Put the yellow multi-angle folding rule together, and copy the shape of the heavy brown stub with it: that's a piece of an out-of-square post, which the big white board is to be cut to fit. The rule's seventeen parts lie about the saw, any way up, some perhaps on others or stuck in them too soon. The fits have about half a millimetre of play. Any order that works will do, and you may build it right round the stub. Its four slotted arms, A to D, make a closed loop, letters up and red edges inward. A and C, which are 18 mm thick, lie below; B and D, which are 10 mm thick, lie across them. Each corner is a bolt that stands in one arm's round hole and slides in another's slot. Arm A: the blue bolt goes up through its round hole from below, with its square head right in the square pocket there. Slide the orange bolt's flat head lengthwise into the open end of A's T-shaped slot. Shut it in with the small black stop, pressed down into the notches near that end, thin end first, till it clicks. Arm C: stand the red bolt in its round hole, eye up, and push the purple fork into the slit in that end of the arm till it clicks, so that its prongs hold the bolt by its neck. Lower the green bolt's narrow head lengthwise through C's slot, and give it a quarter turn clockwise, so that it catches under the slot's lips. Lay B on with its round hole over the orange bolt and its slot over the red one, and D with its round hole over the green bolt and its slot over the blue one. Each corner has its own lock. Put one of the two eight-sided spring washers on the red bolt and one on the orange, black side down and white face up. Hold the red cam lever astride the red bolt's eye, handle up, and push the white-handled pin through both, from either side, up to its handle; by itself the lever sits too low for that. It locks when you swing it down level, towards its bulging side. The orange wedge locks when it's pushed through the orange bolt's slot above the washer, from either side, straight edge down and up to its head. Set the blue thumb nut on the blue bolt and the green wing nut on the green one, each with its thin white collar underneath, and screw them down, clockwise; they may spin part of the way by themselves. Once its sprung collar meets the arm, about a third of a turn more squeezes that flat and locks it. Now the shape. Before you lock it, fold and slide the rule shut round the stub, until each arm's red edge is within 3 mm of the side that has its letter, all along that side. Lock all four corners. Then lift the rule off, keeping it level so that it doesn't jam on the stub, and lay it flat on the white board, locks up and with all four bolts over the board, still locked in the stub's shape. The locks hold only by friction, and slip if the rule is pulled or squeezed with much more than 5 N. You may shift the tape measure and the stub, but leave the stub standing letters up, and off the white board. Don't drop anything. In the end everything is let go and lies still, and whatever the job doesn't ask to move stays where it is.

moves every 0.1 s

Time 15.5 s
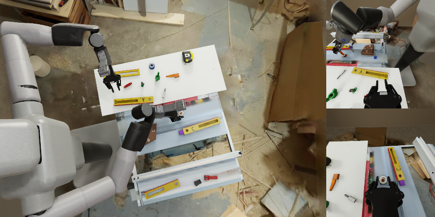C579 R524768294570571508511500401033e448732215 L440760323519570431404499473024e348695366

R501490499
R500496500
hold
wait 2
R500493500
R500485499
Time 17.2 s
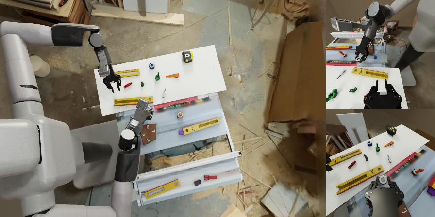C579 R479772303526570567593502462033e451734181 L440760323519570431404499473024e348695366

R494534494498485499490
R504523494498497499490
R502510498
R500505499
hold
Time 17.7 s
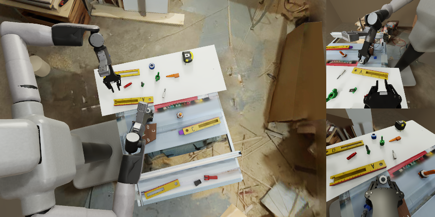C579 R479780302521571567595500470033e453730178 L440760323519570431404499473024e348695366

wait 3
R499504500499496500490
R498506500498492500490
R501506499497492499490
R503503499498494499490
R503503499
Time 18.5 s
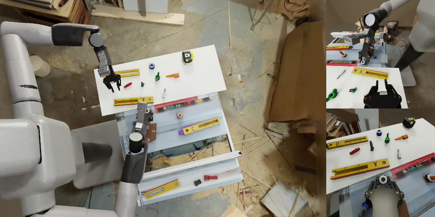C579 R478782302513573567598500481033e455727178 L440759323519570431404499473024e348695366

R503503500
R501503499
hold
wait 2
R500500500500500500514
R500500500500500500512
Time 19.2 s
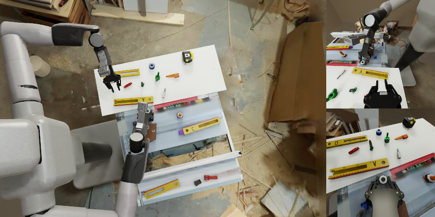C579 R478783302513573567598500481038e456727178 L440759323519570431404499473024e348695366

R500500500500500500511
hold
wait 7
R500497500
R500493500
R500487500
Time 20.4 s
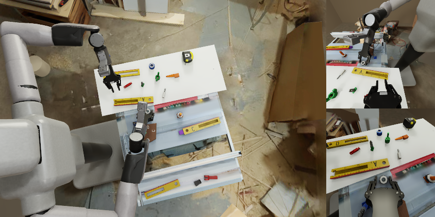C579 R478782302513573567598500481044e455727179 L440759323519570431404499473024e348695366

R502483500
R509473499499512502500
R516465497497524503500
R522463499498528504500
R530468499498529506500
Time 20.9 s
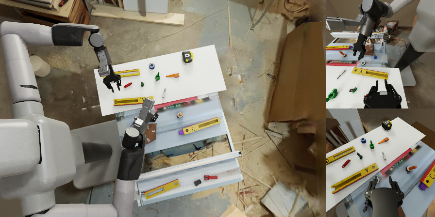C579 R487768299532577555586501449044e453732186 L440759323519570431404499473024e348695366

R543476497497530506500e497506538
R549482496497530505500e507489536
R554489494496530504500
R553496494497530504500
R541506497497528504500
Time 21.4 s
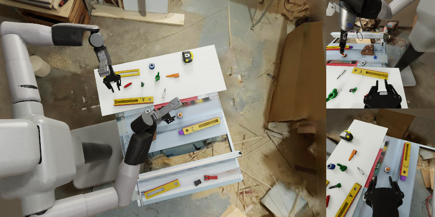C579 R513764294548584527545503411044e453730204 L440759323519570431404499473024e348695366

R532512498497525504500e506477532
R520517500497521504500e508474524
R517517498496519502500
R509516500497510500500
R504516502e504490504
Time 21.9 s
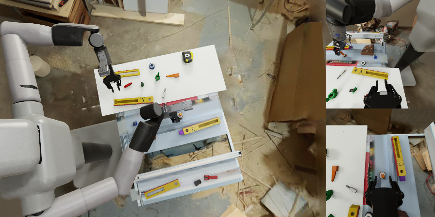C579 R520773294549587509517501401044e455723216 L440759323519570431404499473024e348695366

R503510500e506491498
R506501496
R503498499
hold
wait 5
R501503501
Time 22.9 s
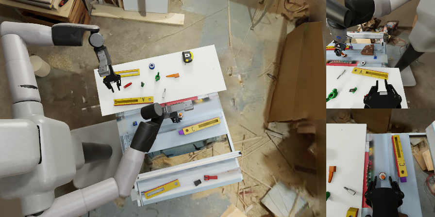C579 R522775294549587508516500401044e456720215 L440759323519570431404499473024e348695366

R502506501
R502508501
R502509501e504492500
R501509501e505491499
R505505498
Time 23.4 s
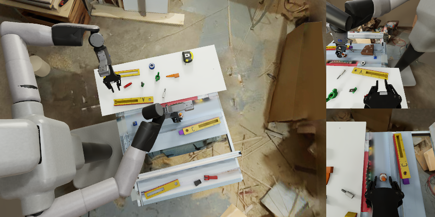C579 R522778294549587509517500401044e457719216 L440759323519570431404499473024e348695366

R502504499
R501505500
R500506501
R500507501e503493500
R499506501e504492499
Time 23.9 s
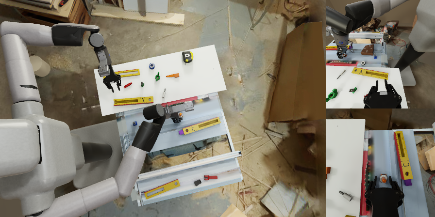C579 R523781295549587509516501401044e457717216 L440759323519570431404499473024e348695366

R503500498
R501499499
hold
hold
hold
R499500500501500501460
